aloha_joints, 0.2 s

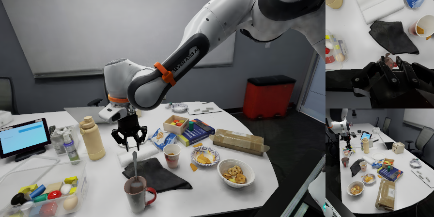R joints 7 40 38 -96 -33 127 -91, 532 424 224, 5 -2 -100, -51 -86 0, 39. Camera 18 590 630, 77 -48 -42, -56 -83 -7
[0.126, 0.705, 0.668, -1.675, -0.577, 2.215, -1.591, 0.45]

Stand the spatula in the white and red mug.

[0.129, 0.716, 0.663, -1.675, -0.586, 2.224, -1.587, 0.45]
